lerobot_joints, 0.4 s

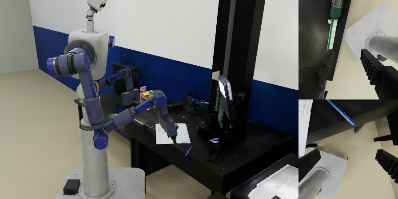R joints -75 92 78 -110 3 102 -7, 469 -201 121, 28 11 -95, 35 -94 0, 82. L joints 94 99 -50 -122 15 110 3, 208 237 102, 12 -8 -99, -57 -82 0, 38. Base. Camera 401 -1547 845, -4 94 -34, 100 4 0
{"right_j1.pos": -75.4, "right_j2.pos": 91.5, "right_j3.pos": 78.1, "right_j4.pos": -110.1, "right_j5.pos": 3.0, "right_j6.pos": 101.5, "right_j7.pos": -7.3, "right_grip.pos": 100, "left_j1.pos": 94.1, "left_j2.pos": 99.2, "left_j3.pos": -50.4, "left_j4.pos": -121.7, "left_j5.pos": 14.7, "left_j6.pos": 110.5, "left_j7.pos": 3.4, "left_grip.pos": 46, "forward.pos": 0.0, "left.pos": 0.0, "turn_left.pos": 0.0}

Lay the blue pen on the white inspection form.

{"right_j1.pos": -75.4, "right_j2.pos": 91.5, "right_j3.pos": 78.1, "right_j4.pos": -110.1, "right_j5.pos": 3.0, "right_j6.pos": 101.5, "right_j7.pos": -7.3, "right_grip.pos": 100, "left_j1.pos": 94.1, "left_j2.pos": 99.2, "left_j3.pos": -50.4, "left_j4.pos": -121.7, "left_j5.pos": 14.7, "left_j6.pos": 110.4, "left_j7.pos": 3.4, "left_grip.pos": 46, "forward.pos": 1.6, "left.pos": -6.3, "turn_left.pos": 2.3}
